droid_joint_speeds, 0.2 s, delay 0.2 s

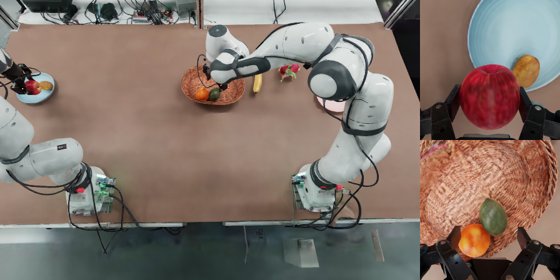R joints 30 28 16 -105 -12 133 101, 459 -67 119, 0 0 -100, -74 -68 0, 85. L joints 16 17 18 -125 -10 143 -50, 460 854 112, 1 0 -100, 100 5 1, 68. Camera -233 -20 1101, 37 -2 -93, -2 -100 1

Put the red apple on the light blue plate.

[0.00, 0.00, 0.00, 0.00, 0.00, 0.00, 0.00, 0.00, 0.07, 0.09, -0.01, 0.08, -0.04, 0.00, 0.07, 0.68]
